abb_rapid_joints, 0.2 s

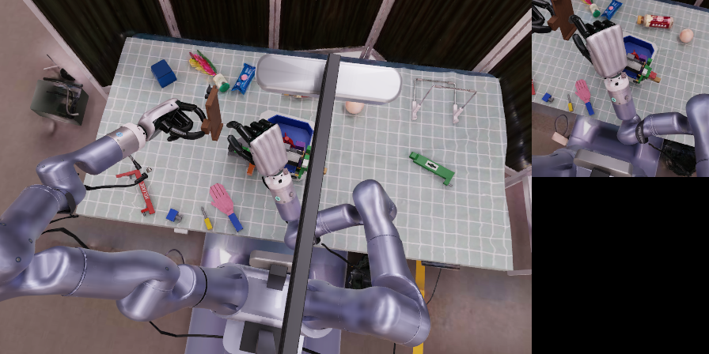R joints 79 -115 19 -86 -80 106 -34, 330 137 428, 13 99 -3, 25 0 97, 35, tips -29 93 114, -48 121 138, -41 79 80, -55 82 68, -71 77 58. L joints -27 -2 -26 -119 -60 -34 51, 341 202 408, 1 -99 -12, 94 5 -34, 27, tips 9 100 121, 30 119 148, 33 77 94, 46 80 80, 63 78 73. Camera 20 15 1177, 28 4 -96, 14 -99 0
T_ROB_R: MoveAbsJ [79.3,-115.4,19.2,-86.3,-80.3,106.0,-34.1], vmax, fine, tool0;
T_ROB_R: g_MoveTo 35.2;
T_ROB_R: Set_thumb [-29.3,92.8,114.3];
T_ROB_R: Set_index [-47.5,120.7,137.7];
T_ROB_R: Set_middle [-41.5,78.6,80.2];
T_ROB_R: Set_ring [-55.1,82.1,68.0];
T_ROB_R: Set_little [-70.6,76.8,57.9];
T_ROB_L: MoveAbsJ [-27.0,-2.0,-26.3,-119.5,-59.6,-34.5,51.5], vmax, fine, tool0;
T_ROB_L: g_MoveTo 27.3;
T_ROB_L: Set_thumb [9.5,100.3,121.0];
T_ROB_L: Set_index [30.0,119.3,148.1];
T_ROB_L: Set_middle [32.6,77.4,94.2];
T_ROB_L: Set_ring [45.6,80.3,80.0];
T_ROB_L: Set_little [62.6,77.8,72.8];

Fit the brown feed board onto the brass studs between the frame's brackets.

T_ROB_R: g_MoveTo 41.7;
T_ROB_R: Set_thumb [-29.0,93.1,113.6];
T_ROB_R: Set_index [-47.4,119.9,137.5];
T_ROB_R: Set_middle [-41.4,78.6,80.1];
T_ROB_L: MoveAbsJ [-27.2,-1.0,-26.5,-119.8,-59.4,-35.6,49.6], vmax, fine, tool0;
T_ROB_L: g_MoveTo 5.9;
T_ROB_L: Set_thumb [9.5,100.2,121.2];
T_ROB_L: Set_index [29.9,118.4,147.8];
T_ROB_L: Set_little [62.5,77.8,72.7];
